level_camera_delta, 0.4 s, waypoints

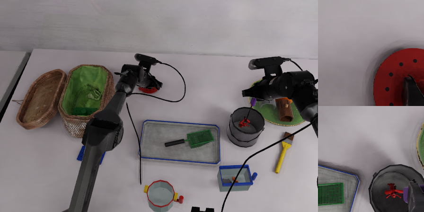R 302 719 620, -11 82 56, 98 1 18, 10. L -40 930 855, 22 81 54, 93 0 -38, 18. Camera 957, 0 78 62, 100 0 0

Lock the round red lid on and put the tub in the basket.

R489436456523495504490 L481459390500500500482
